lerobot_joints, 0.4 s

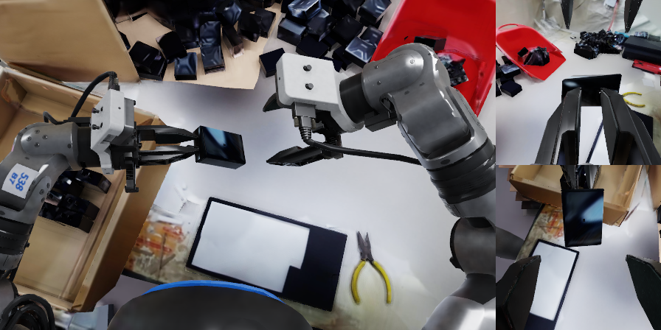R joints -81 -52 39 8 39 40 77, 299 -31 281, -9 76 -65, 100 9 -3, 66. L joints -41 64 -20 0 -59 18 -60, 290 73 255, 14 -98 -16, -98 -16 8, 14. Camera 91 -8 753, 33 1 -94, 4 -100 0
{"right_j1.pos": -80.9, "right_j2.pos": -52.3, "right_j3.pos": 38.6, "right_j4.pos": 8.1, "right_j5.pos": 38.6, "right_j6.pos": 40.2, "right_j7.pos": 76.7, "right_grip.pos": 80, "left_j1.pos": -41.4, "left_j2.pos": 63.9, "left_j3.pos": -20.0, "left_j4.pos": 0.5, "left_j5.pos": -58.8, "left_j6.pos": 18.4, "left_j7.pos": -59.6, "left_grip.pos": 18}

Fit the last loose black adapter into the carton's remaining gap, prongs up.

{"right_j1.pos": -82.2, "right_j2.pos": -53.7, "right_j3.pos": 41.5, "right_j4.pos": 8.9, "right_j5.pos": 41.3, "right_j6.pos": 38.6, "right_j7.pos": 75.4, "right_grip.pos": 82, "left_j1.pos": -34.6, "left_j2.pos": 70.9, "left_j3.pos": -15.7, "left_j4.pos": -4.2, "left_j5.pos": -63.9, "left_j6.pos": 22.6, "left_j7.pos": -53.0, "left_grip.pos": 0}
